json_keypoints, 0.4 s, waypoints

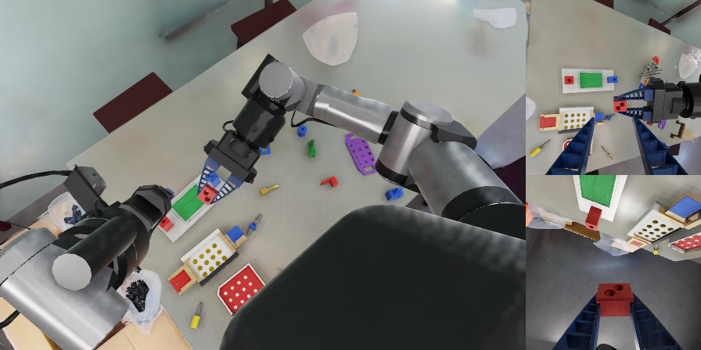R 390 -55 184, -10 86 -50, -91 -28 -29, 30. L 385 27 307, 40 -39 -83, 8 -89 46, 47. Camera 142 -1 886, 28 -23 -93, -64 -76 0
{"right": {"points": [402.6, -157.9, 243.9, 413.2, -47.8, 191.3, 367.7, -61.6, 176.6]}, "left": {"points": [336.5, 73.9, 406.9, 387.5, -2.7, 322.9, 382.0, 57.0, 292.1]}}

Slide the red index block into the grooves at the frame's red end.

{"right": {"points": [411.6, -114.9, 248.9, 417.0, -2.1, 204.2, 381.5, -10.4, 194.8]}, "left": {"points": [340.0, 67.1, 379.1, 381.2, -4.4, 285.9, 374.4, 56.3, 260.0]}}
